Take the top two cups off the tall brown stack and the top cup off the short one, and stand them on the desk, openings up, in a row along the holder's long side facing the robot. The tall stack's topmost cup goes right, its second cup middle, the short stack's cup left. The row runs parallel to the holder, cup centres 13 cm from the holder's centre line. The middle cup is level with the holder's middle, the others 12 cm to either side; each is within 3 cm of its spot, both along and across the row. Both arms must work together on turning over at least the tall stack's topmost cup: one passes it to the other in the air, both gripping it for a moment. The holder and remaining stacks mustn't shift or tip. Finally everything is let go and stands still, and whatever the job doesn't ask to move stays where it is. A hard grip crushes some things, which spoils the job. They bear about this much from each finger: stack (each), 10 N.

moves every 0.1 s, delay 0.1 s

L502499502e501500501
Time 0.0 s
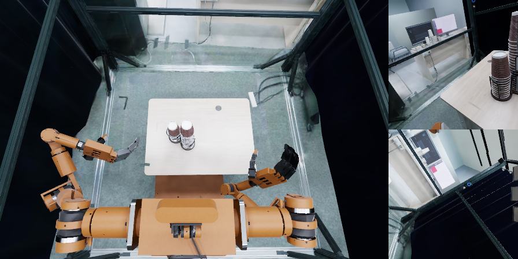C572 R609791310501537593400500500114e606787219 L391786329497535594595472514121e358771255

R497500502 L508498509497498498500e504500506
R497500502 L518496516495496495500e508499512
L528492522493494493500e512499517
L538488527490494491500e516496523
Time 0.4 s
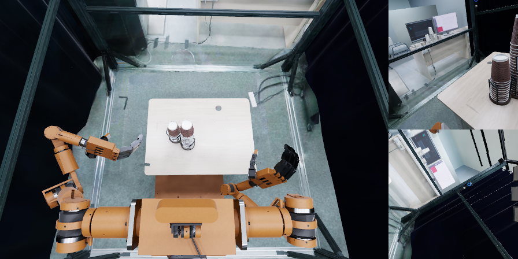C572 R609791310500537593400501500114e606787219 L396785333496540591593469518121e361770258

L545484529487494490500e518493529
L553479529484495490500e520490532
L560474528482496491500e522486535
L567469524480497492500e524483536
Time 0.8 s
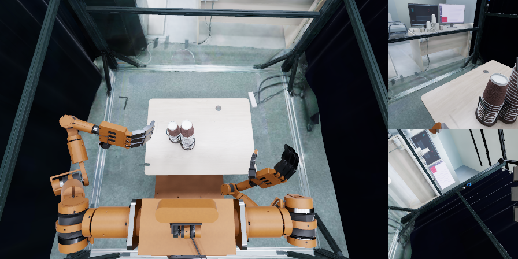C572 R609791310500537593400501500114e606787219 L417779344496560580586462533121e368767270

L569465518478497493500e525480535
L571460512477499494500e525475536
L573458505476500497500e525471535
L569458499475500500500e525468533
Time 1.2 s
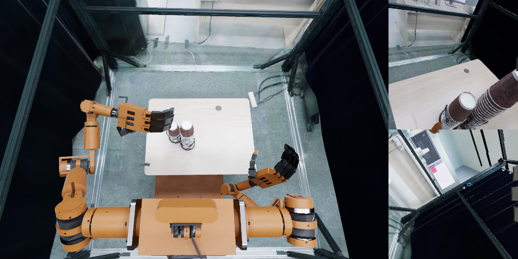C572 R609791310500537593400501500114e606787219 L446765349500584554582469548121e378758285

L565458495476501502500e524466531
L560460492477500503500e523464528
L553463490479499505500e520466522
L548467489481499506500e519466520
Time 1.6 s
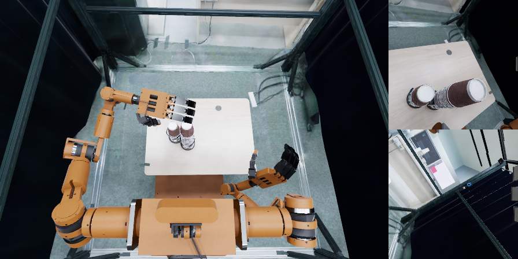C572 R609791310500537593400501500114e606787219 L473749346497598520583491555121e387744297

L541471490484498506500e516468516
L534476492486497506500e513472512
L526480493489497505500e512477509
L519486496493498504500e508483506
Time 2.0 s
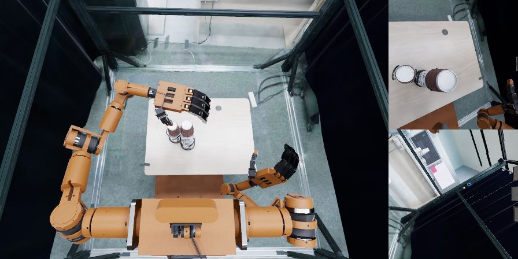C572 R609791310500537593400501500114e606787219 L487739342489599497581511557121e393733303

L511492499496499502500e505489504
L504496500e502496501
L501498501
L501498501
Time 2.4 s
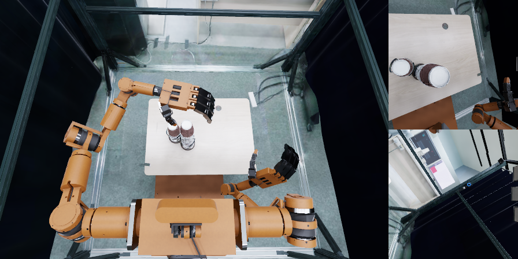C572 R609791310500537593400501500114e607787219 L492736341485598490580518557121e395728305

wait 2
R497496503499498500500 L500505501500499500491
R494492507499495501500 L500511502500499500491
R494492508499494501500 L500514503
R495494507499495501500 L500513502
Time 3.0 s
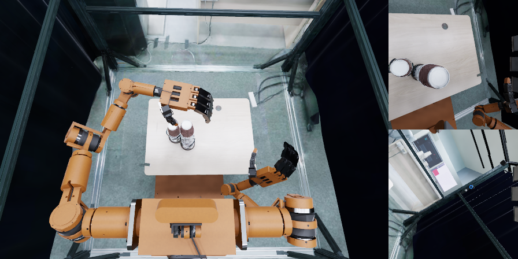C572 R607789312496538592400499496114e608787218 L493737341486599490580517558113e396729304

R494494506499496501500 L500513502e509511497
R494494506498496501500 L500513502e511511497
R494493506498495501500 L500514502500500500495
R495493506499495501500e514499502 L500514502500500500495
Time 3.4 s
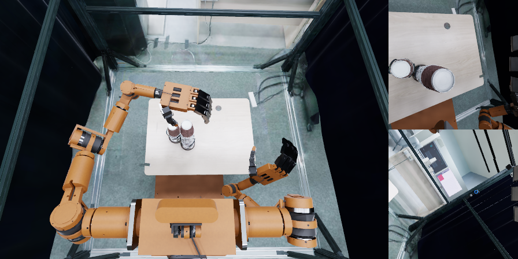C572 R605786315489540591401498489114e612786217 L492744342486598490580517558109e398733303

R495494506499496500500e513499504 L500513503
R495494507499496500500 L500513502
R494493507499495501500 L500514502
R495494506499495501500 L500514502e508507497
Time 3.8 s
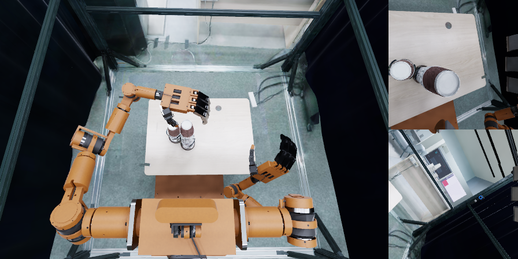C572 R602783318483541590402497483114e616786217 L492749344486599490580517558106e399735302

R495494506499496501500 L500513502500500501495e509507497
R495494506499496501500 L501513502500500501495
R494493506499495501500 L500514502
R495493507498496501500 L500514502
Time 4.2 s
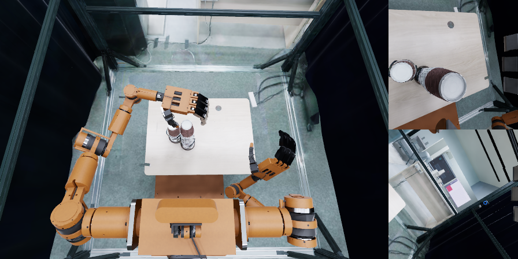C572 R600780320476542588403495476114e619785217 L492755344485598491579518558101e401738301

R495494507498496501500 L500513502
R494494506499495501500 L500512502
R495494506499495501500 L500513502500500500496
R495494507499496501500 L500514502
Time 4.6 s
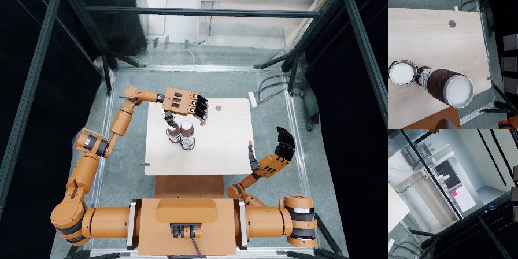C572 R598777323470543585405493470114e622784216 L492761345485598491579517558097e402739301

R495494507499496501500 L500514502
R495494506499495500500 L501513502
R495493506498495500500 L500514501
R495493507498496501500 L500513500
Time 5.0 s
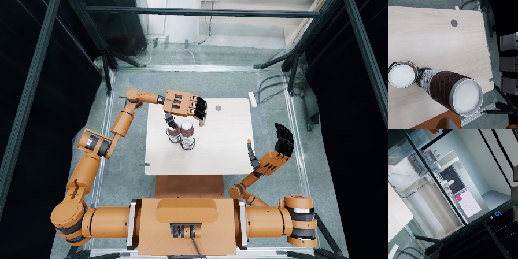C572 R595774326463545582407492463114e625784217 L492767346485598491579517558095e404740300

R494494507499496501500 L500513500499500500495
R494494506499496501500 L500514501499500500495
R495494506499496501500 L500513501
R495493507499495501500 L500513500
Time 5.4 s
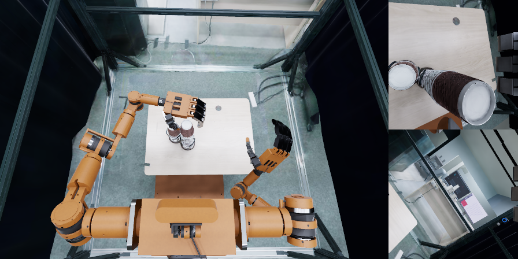C572 R592772328458546578410489457114e628783217 L492773347485598490579518558089e405741300

R495493507499495501500 L500513500
R495494506499496501500 L500513500
R495494506499496501500 L503507499500500500484
R494493507498495501500 L505502499500500500484
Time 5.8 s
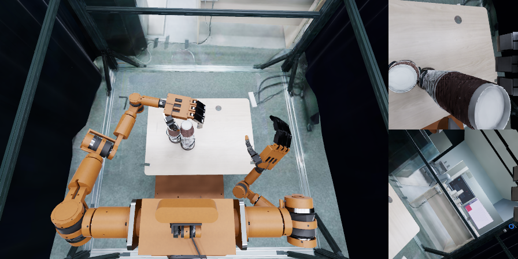C572 R590769331452546575413488452114e630782218 L492778347485598490579518558089e407741299

R495493507498495501500 L505500499500500500494
R495494506499496501500 L505500499500500500490
R495494506499496500500 L503500500500500500491e506502499
R494493507499495500500e510497508 L501500500500500500491
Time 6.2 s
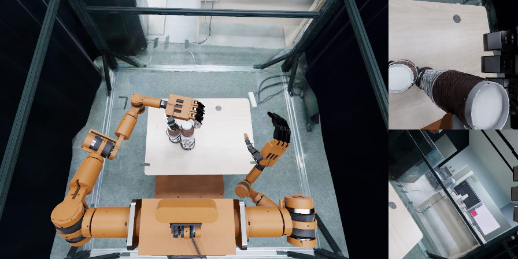C572 R587766334446547570417485446114e633781219 L493779346485598490580517558056e408741299

R495493507499495501500
R495493507499496501500
R494494506499496501500 L500493500
R494493507499495501500 L500487500
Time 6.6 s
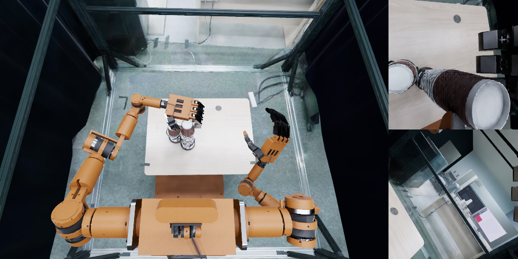C572 R586763337442547566420484442114e636780222 L494779346485598490579518558052e409742299

R495493507499495501500 L500487501
R495493507499496501500 L500486501
R494494507498496501500 L500486500
R495494506498496501500 L500486501
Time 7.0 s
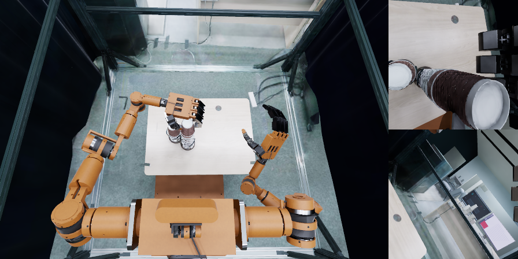C572 R582761340436548560425481436114e639779224 L494773346485598490580518557052e408741299

R495494506499496501500 L501487501
R495493507499495501500 L501486500
R495493507499495501500 L500486500
R495493507499496501500 L500485501
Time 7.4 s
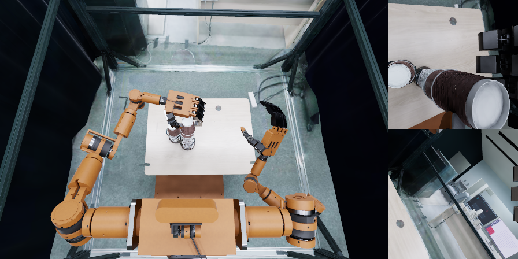C572 R580758343432548555430479432114e641778226 L494767346485598490580518558052e407740300

R494494506499496501500 L500486500
R494494506499495501500 L500486500
R495494507499495500500 L500486501
R495493507499496500500 L500486501
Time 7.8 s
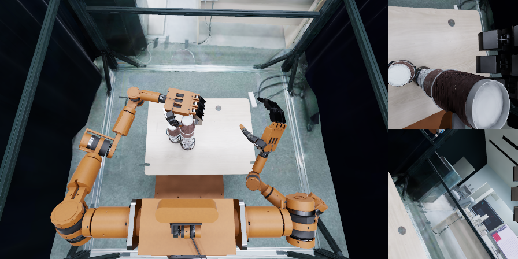C572 R578755345428548549435477427114e643777228 L494761346485598490580518557052e406739301

R495493507498496501500 L500486500e504499501
R495494506498495501500 L500486500e505499501
R495493506499495501500 L499488500
R494493507499496501500e499500503 L499486499501501499500
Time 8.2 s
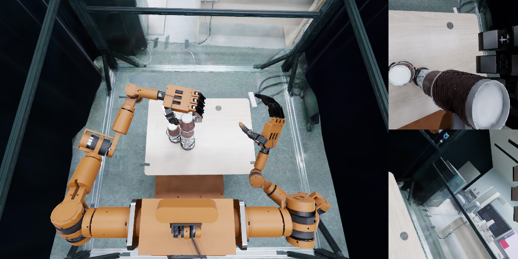C572 R576752348424548543440475424114e645776230 L494755346485598490579518558052e407738301

R494493507499496501500e498501502 L497487499503502497500
R495493507499496501500 L496487498504503496500
R495494506499496501500 L494488497505504495500
R495494506499495501500 L492490496506505494500
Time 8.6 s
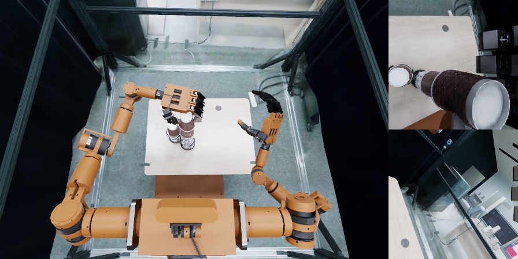C572 R573750351421548538445473421114e645775232 L493751345488599494582513556052e406737302

R495493507499495501500 L491491495506505493500
R494493507499496501500 L491492494506506492500
R494493507499496501500 L490492494507506492500
R494493506499495501500 L490491494508506492500
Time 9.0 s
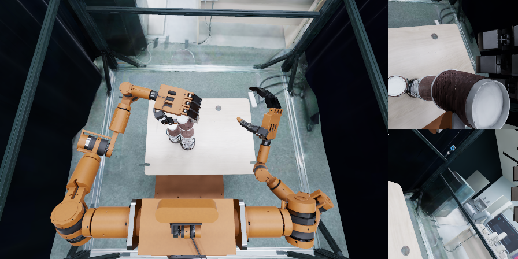C572 R571747354418547532452470418114e646774235 L489746343500600506587497549052e404738301

R495493506499495501500 L490492494507506492500
R495493507498496501500e498501503 L490492494507506492500
R495493507498496501500e496502503 L490492495507506493500
R495493506499496501500 L490492495507506493500e503501500
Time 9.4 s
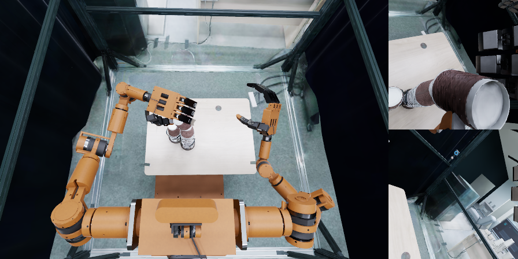C572 R569743357415547525457468415114e647774238 L485743341513598517590481539052e403740301

R497497503 L494495497504504495500e504502499
R497497503500497500500 L495496497504503496500
R496496505499497500500 L494495496505504495500
R497496505499497501500 L494495496504504495500
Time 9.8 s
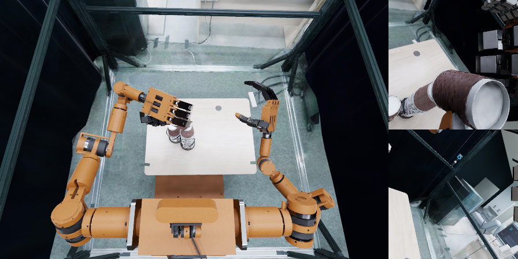C572 R566742358414546520462467414114e646773240 L482740339522594524590471532052e403740301

R496494505499496501500 L493494496506504494500
R495492506499496500500e497501505 L491492495507506493500
R495491506499496501500e496502505 L490492495507506493500
R495491506499496502500 L490492494507506492500
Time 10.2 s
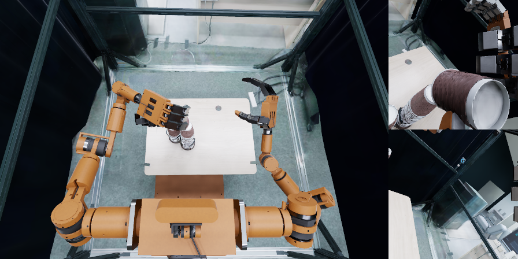C572 R565739361412546515467466412114e646773243 L478738337533589530589460522052e403739301

R494492507499495501500 L490491494508506492500
R494491507499495501500 L490491495508506492500
R497495503 L495495497504504496500
L498499498
